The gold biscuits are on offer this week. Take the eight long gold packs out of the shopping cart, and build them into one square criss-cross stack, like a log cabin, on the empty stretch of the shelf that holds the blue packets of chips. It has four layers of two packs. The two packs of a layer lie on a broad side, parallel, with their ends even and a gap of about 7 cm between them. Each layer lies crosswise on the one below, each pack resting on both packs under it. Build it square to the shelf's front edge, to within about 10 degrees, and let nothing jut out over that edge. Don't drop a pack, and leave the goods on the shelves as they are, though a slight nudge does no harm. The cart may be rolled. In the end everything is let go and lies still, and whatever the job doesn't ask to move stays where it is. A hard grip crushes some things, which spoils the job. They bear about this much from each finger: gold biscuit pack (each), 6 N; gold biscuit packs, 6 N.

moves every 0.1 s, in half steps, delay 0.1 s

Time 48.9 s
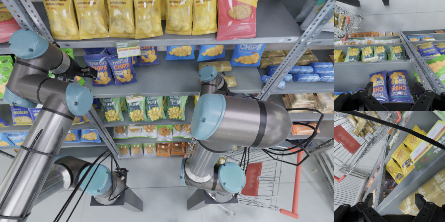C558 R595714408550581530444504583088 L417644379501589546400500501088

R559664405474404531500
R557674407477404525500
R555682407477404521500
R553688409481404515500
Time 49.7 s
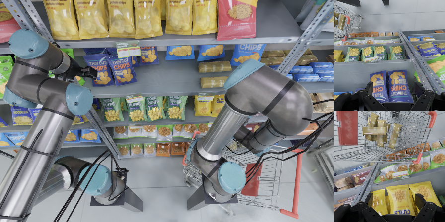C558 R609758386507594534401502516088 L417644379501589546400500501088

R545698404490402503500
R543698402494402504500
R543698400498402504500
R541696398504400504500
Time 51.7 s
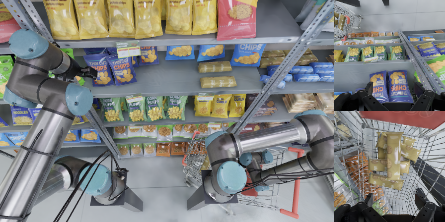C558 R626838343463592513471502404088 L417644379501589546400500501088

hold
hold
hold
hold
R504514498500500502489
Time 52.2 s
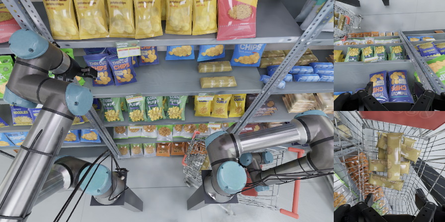C558 R626839342463592513471502404088 L417644379501589546400500501088

R506528496500500504489
R515566489502500506489
R523600483503500510490
R527634479505498510493
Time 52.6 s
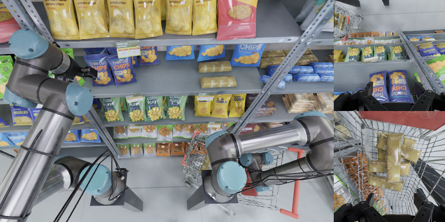C558 R628843342462592513471502404077 L417644379501589546400500501088

R531658478505498512500
R525656481505498510500
R517648487504500508500
R508618490
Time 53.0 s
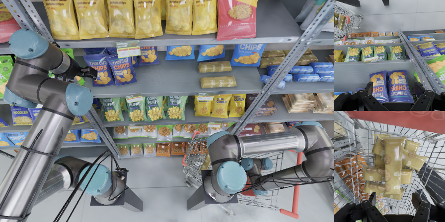C558 R631861339458589515471502404077 L417644379501589546400500501088

R504590496
R500558498
R500534500
R498518500
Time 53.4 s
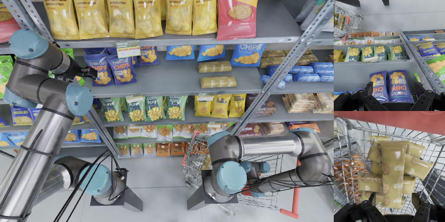C558 R632872339457589515471502404077 L417644379501589546400500501088

R498510500
R498504500
hold
hold
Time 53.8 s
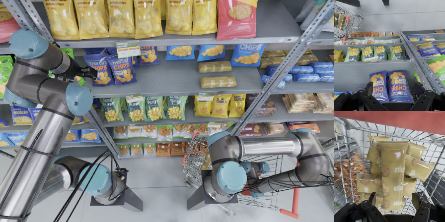C558 R632873339457589515471502404077 L417644379501589546400500501088

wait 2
R500506500
R498514502
R496530504498500500500
R494546506496500500500
R492556506
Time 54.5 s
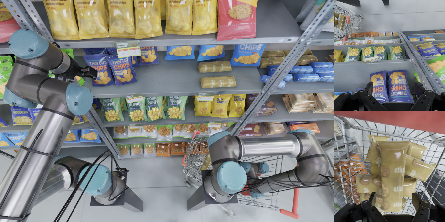C558 R631875339457589515471502404077 L417644379501589546400500501088

R492560506494500502500
R492552504
R494542504
R496528502498500500488
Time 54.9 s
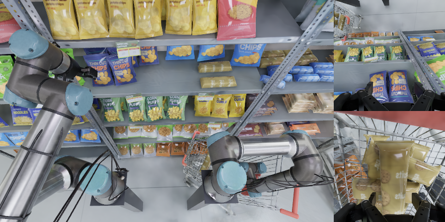C558 R630882339456589513471500404077 L417644379501589546400500501088

R498516502500500500488
R500500500
R500500500500500500514
R500498500500500500505
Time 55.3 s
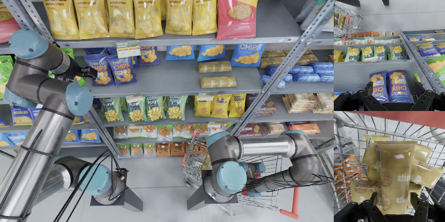C558 R630883340456589513471500404065 L417644379501589546400500501088

R500496500500500500512
R500496500500500500512
R502498500500500500505
R502498500500500500493
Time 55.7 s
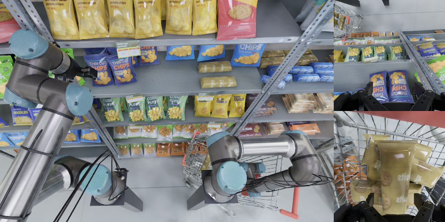C558 R630883340456589513471500404077 L417644379501589546400500501088

R504498500
R504498500
hold
hold
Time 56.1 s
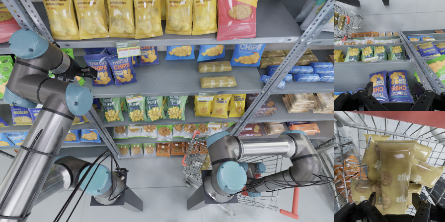C558 R630883340456589513471500404077 L417644379501589546400500501088

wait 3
R498504502496500500500
R498506504494498502500
R497510510490498501500
R499514516486498503500
R503512528490498501500
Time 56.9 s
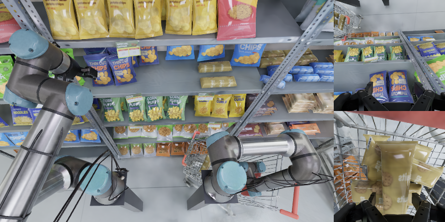C558 R631883340456589511471498404077 L417644379501589546400500501088

R508508540496500502500
R511506551502500500500
R515502557
R517500561508502498500
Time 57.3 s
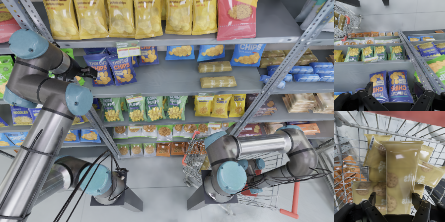C558 R631884345455589509472495404077 L417644379501589546400500501088

R519498559508502496500
R514494541508502496500
R509488524506500498500
R506486508
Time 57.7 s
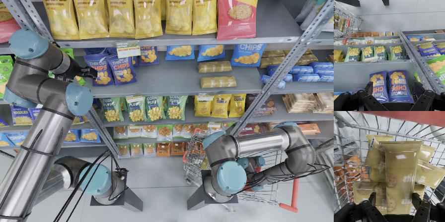C558 R633884351456589512471499404077 L417644379501589546400500501088

R502484496
R500488494
R500492494
R500496496
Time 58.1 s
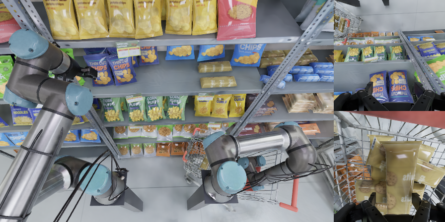C558 R633882351456589513471499404077 L417644379501589546400500501088

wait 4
R500502500
R498502498498500500500
R498504496496498500500
R496506496
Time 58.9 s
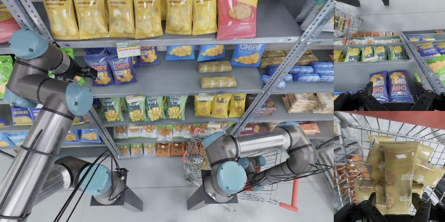C558 R633882350456589512471499404077 L417644379501589546400500501088

R496506496496498502500
R494506498496498502500
R492506498494498504500
R492508496494498504500
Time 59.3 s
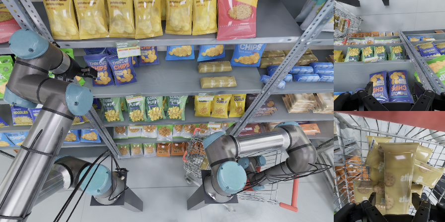C558 R634882350456589510472498404077 L417644379501589546400500501088

R490508495494498504500
R490508495494498502500
R490508495
R490508495496498502500
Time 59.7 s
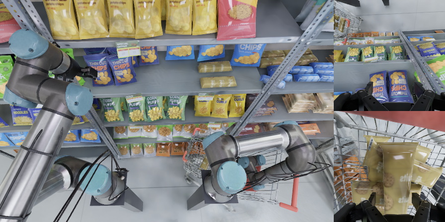C558 R633883349455589508473495404077 L417644379501589546400500501088

R492510496
R492510496496498504500
R492508498
R492508498
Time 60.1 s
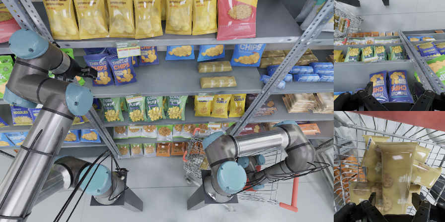C558 R633884349454589507474494404077 L417644379501589546400500501088

R492508500
R492510500496500502500
R492510500
R492510500
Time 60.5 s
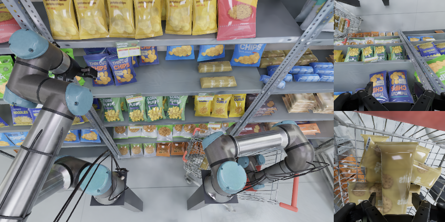C558 R633884348454589505474492404077 L417644379501589546400500501088

R494510500
R494510500496498502500
R494510500
R492510500
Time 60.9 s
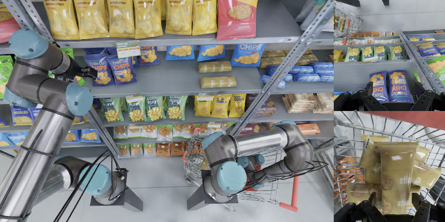C558 R633885348454589504474491404077 L417644379501589546400500501088

R492510500
R492510502
R494510502
R494508504
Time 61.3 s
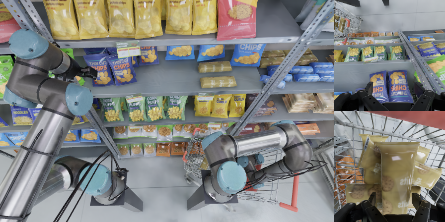C558 R632886348453588503475490404077 L417644379501589546400500501088

R496506504
R496504506
R496502506
R496500508
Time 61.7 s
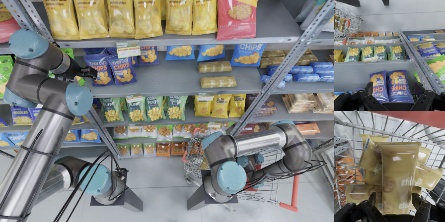C558 R633887349453588503475490404077 L417644379501589546400500501088

R496500508
R498500508
R500500508502502500500
R502498508
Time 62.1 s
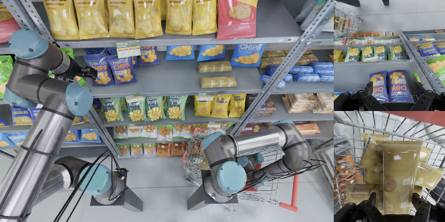C558 R632887350453588503475490404077 L417644379501589546400500501088

R502498508
R502498508
R502498508504500500500
R501498510
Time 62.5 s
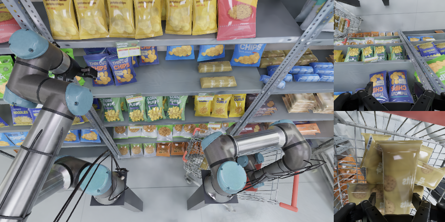C558 R632886350453588504474491404077 L417644379501589546400500501088

R501498510
R501498510
R503498510502500498500
R503498510
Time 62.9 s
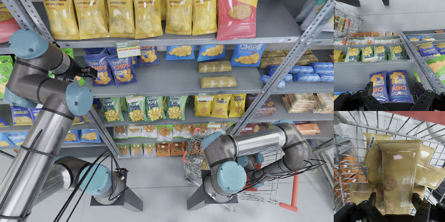C558 R633886351453588505474492404077 L417644379501589546400500501088

R503498510
R501496510502502498500
R501496510
R502496508504500500500
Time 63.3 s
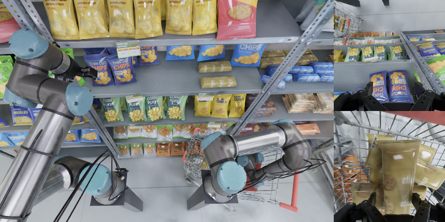C558 R633886352454589506474493404077 L417644379501589546400500501088

R502498508
R502498508
R502498508
R501498510502500500500
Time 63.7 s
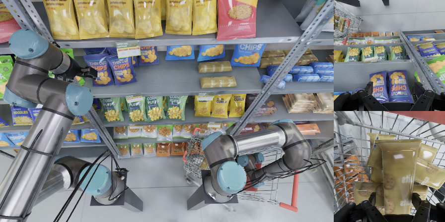C558 R633886353454589507474494404077 L417644379501589546400500501088

R501498510
R501498510504502498500
R503498510
R503498510
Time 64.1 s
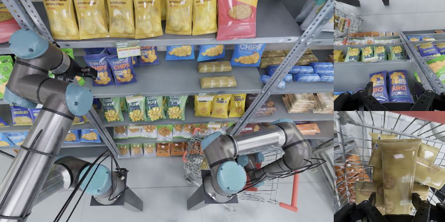C558 R634885354454589508474495404077 L417644379501589546400500501088

R502496508
R502496508
R502496508
R501498510502500500500
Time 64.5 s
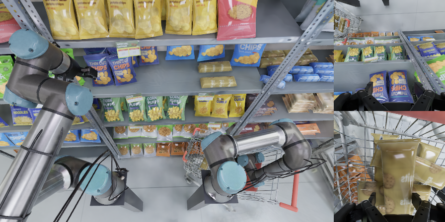C558 R634885355455589509473496404077 L417644379501589546400500501088

R501498510
R501498510
R501498510504500500500
R503498510
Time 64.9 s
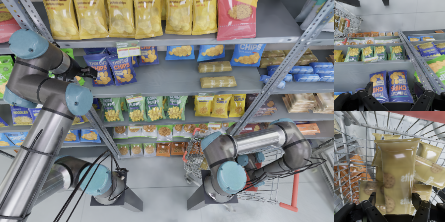C558 R634885356455589509473497404077 L417644379501589546400500501088

R500500500500500500500
R500500500
hold
hold
hold
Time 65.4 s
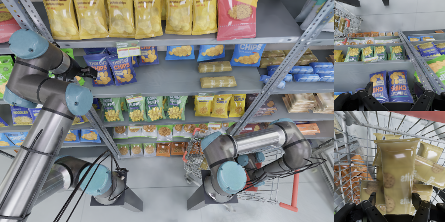C558 R634885356455589510473497404077 L417644379501589546400500501088

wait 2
R500498496502498500500
R500496492504496498500
R499496488506492498500
R499494484506492498500
R499494486506492498488
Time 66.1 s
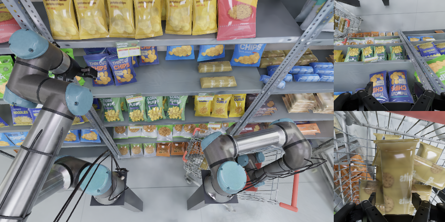C558 R634884355455589510475498403077 L417644379501589546400500501088

R501496490504496498488
R500498494502498500482
R500500496502498500482
R500500498500500500487
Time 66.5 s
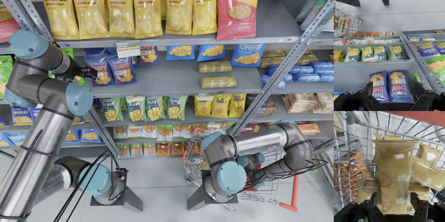C558 R634884354455589510477500403065 L417644379501589546400500501088

R500500498500500500494
hold
hold
hold
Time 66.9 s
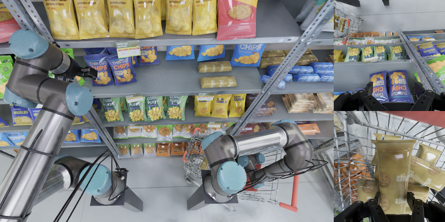C558 R634884354455589510477500403059 L417644379501589546400500501088

R500504500
R498506500
R498506500
R498506500
R496506500
R496504500
R496504500
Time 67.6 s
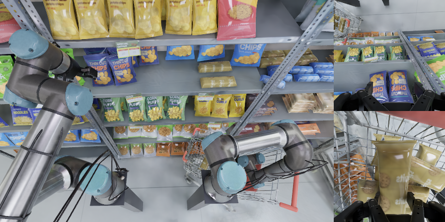C558 R634884354455589510477500403059 L417644379501589546400500501088

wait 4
R500502502
R500504502
hold
hold
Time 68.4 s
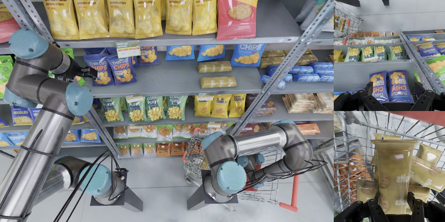C558 R634885354455589510477500403059 L417644379501589546400500501088

hold
hold
hold
R500502500
R500502498
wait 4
R500502500
R500504500
R500504500
R500502500
hold
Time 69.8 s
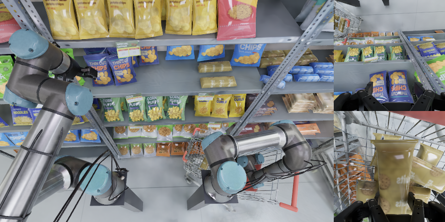C558 R634886354455589510477500403060 L417644379501589546400500501088

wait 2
R500494500
R500488500
R500486500
R502486500
R506488502
R504492502
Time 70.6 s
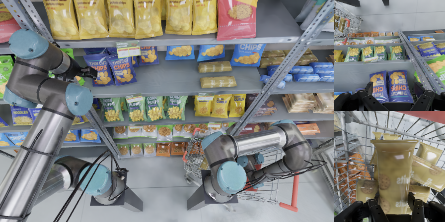C558 R633885354455589510477500403060 L417644379501589546400500501088

R504494502
R504496500
R504496500
R504496500
R504498500
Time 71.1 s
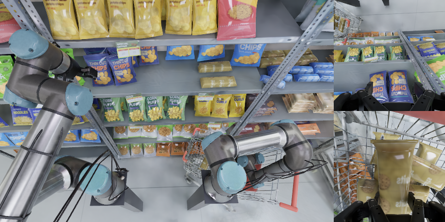C558 R633884354455589510477500403060 L417644379501589546400500501088

hold
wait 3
R502494500
R502488500
R504468500
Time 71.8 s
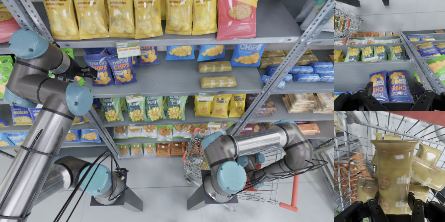C558 R634884354455589510477500403059 L417644379501589546400500501088

R504452498
R502420504500504500500
R500392508500508502500
R489358517498516502500
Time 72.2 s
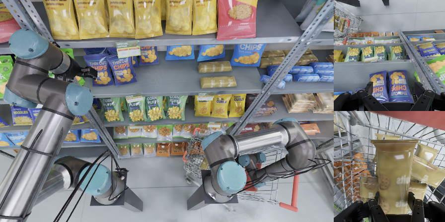C558 R634877354455589510477500403059 L417644379501589546400500501088

R481330527496522502500
R470304539496532500500
R460284546494538500500
R453270552494544498500
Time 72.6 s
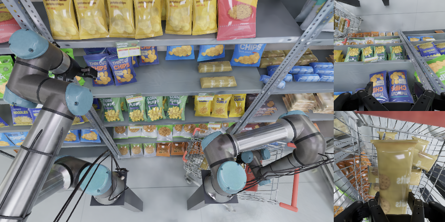C558 R633856358456589514467498406059 L417644379501589546400500501088

R449260555492548496500
R447256557492550496500
R447254557492550494500
R445254557492550494500
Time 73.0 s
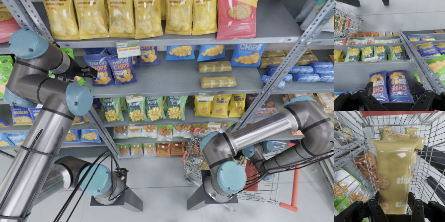C558 R627827364461590519448496414059 L417644379501589546400500501088

R443254555492550494500
R433258553492548494500
R425260552494546494500
R409268547494542494500
